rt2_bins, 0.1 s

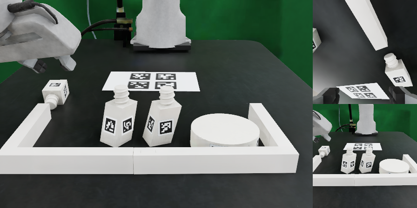R 497 -211 96, -42 50 -76, -56 -80 -22, 58. Camera 1058 -64 261, -92 4 -39, 5 100 0

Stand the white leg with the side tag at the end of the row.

0 124 125 126 123 128 142 60
